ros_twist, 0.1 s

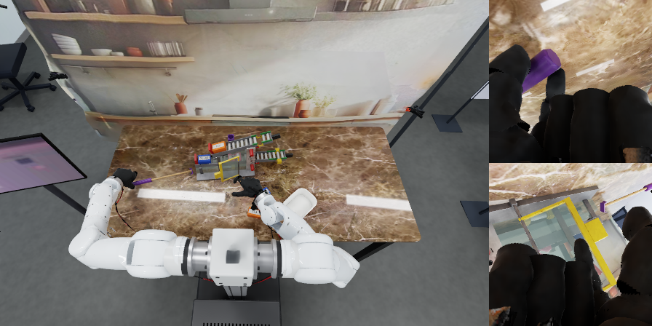R 387 19 135, 2 94 -34, -100 4 4, 47, tips -4 -111 212, 8 -175 198, -24 -127 100, -12 -128 91, 9 -120 81. L 449 560 43, 4 -19 -98, 97 23 0, 22, tips -27 121 204, -8 141 185, -28 125 101, -16 123 93, 2 118 87. Camera -164 -33 1264, 53 1 -85, 3 -100 0

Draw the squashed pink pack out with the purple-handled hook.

right_twist: {linear: {x: 0.000, y: 0.000, z: 0.000}, angular: {x: 0.00, y: 0.00, z: 0.00}}
right_gripper: {position: 0.049}
right_thumb: {thumb_x: 0.000, thumb_y: 0.000, thumb_z: 0.000}
right_index: {index_x: 0.000, index_y: 0.000, index_z: 0.000}
right_middle: {middle_x: 0.000, middle_y: 0.000, middle_z: 0.000}
right_ring: {ring_x: 0.000, ring_y: 0.000, ring_z: 0.000}
right_little: {little_x: 0.000, little_y: 0.000, little_z: 0.000}
left_twist: {linear: {x: 0.027, y: 0.012, z: -0.004}, angular: {x: 0.02, y: -0.01, z: 0.04}}
left_gripper: {position: 0.000}
left_thumb: {thumb_x: 0.000, thumb_y: 0.000, thumb_z: 0.000}
left_index: {index_x: 0.000, index_y: 0.000, index_z: 0.000}
left_middle: {middle_x: 0.000, middle_y: 0.000, middle_z: 0.000}
left_ring: {ring_x: 0.000, ring_y: 0.000, ring_z: 0.000}
left_little: {little_x: 0.000, little_y: 0.000, little_z: 0.000}
